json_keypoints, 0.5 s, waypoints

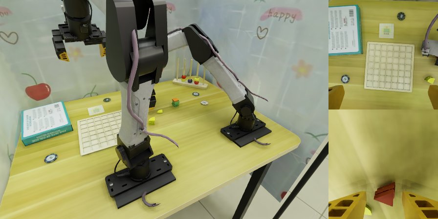R 324 48 23, -7 -8 -99, 96 -27 -5, 40. L 274 281 312, 47 2 -88, 2 -100 -2, 94. Camera -331 327 474, 73 -40 -56, -48 -88 0
{"right": {"points": [332.5, 57.6, 142.1, 295.0, 56.4, 24.2, 352.5, 40.1, 21.3]}, "left": {"points": [217.3, 278.1, 417.5, 274.9, 224.1, 310.6, 272.6, 338.1, 312.6]}}

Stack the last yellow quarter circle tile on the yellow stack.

{"right": {"points": [303.4, 33.1, 181.6, 279.1, 41.2, 60.6, 338.6, 31.7, 63.0]}, "left": {"points": [217.3, 277.9, 417.6, 274.8, 223.9, 310.7, 272.6, 337.9, 312.7]}}
